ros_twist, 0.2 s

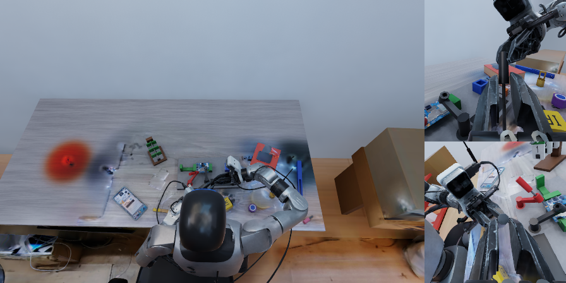R 239 -23 140, -8 94 -34, 90 -7 -42, 11. L 227 -1 117, 59 -78 20, -80 -59 4, 11. Camera -99 -28 1049, 50 3 -87, 2 -100 -2

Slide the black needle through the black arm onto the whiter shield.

right_twist: {linear: {x: 0.000, y: -0.003, z: 0.001}, angular: {x: 0.00, y: 0.00, z: 0.00}}
right_gripper: {position: 0.000}
left_twist: {linear: {x: 0.005, y: 0.007, z: 0.001}, angular: {x: 0.00, y: -0.01, z: 0.02}}
left_gripper: {position: 0.000}
